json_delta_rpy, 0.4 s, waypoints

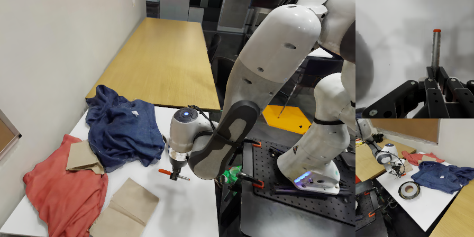R 464 150 62, 0 0 -100, -2 100 0, 11. Camera 404 521 734, 16 -72 -68, -95 -29 9

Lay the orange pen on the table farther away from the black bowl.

{"arm": {"position": {"x": -77.9, "y": 87.8, "z": -1.7}, "rotation": {"roll": 0.0, "pitch": -0.2, "yaw": -0.3}, "grip": 0.00}}
